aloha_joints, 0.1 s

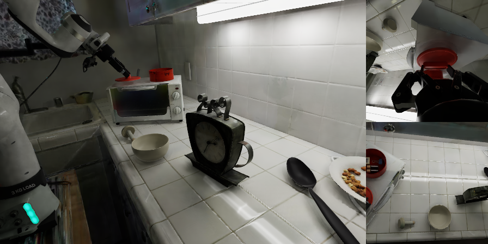R joints 4 -9 43 -127 -40 128 91, 461 337 239, 57 -23 -79, 34 94 -2, 75. Camera 170 -694 381, 45 81 -37, 86 -51 -8
[0.063, -0.157, 0.758, -2.208, -0.695, 2.230, 1.580, 0.86]

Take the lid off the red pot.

[0.052, -0.145, 0.757, -2.249, -0.745, 2.297, 1.631, 0.40]
